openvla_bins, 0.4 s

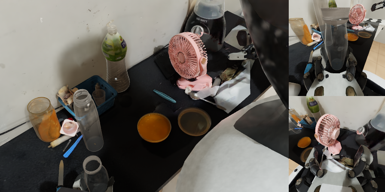R 293 -168 861, -87 -12 48, 44 -64 63, 120. L -118 212 653, 14 -74 66, 99 10 -10, 59. Camera 717, 0 -66 -75

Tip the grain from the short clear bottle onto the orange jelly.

128 128 128 128 128 128 255 129 125 125 127 128 128 40
